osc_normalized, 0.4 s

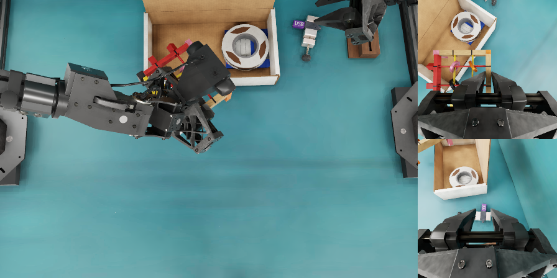R 238 -229 78, 14 75 -64, 98 -17 1, 33. L 36 10 98, 31 -44 -84, -81 -58 0, 12. Camera -166 4 766, 21 0 -98, -2 -100 0

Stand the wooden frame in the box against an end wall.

[0.007, -0.002, 0.000, 0.000, 0.000, 0.000, -0.02, 0.277, -0.057, 0.005, -0.007, 0.004, 0.441, 1.00]
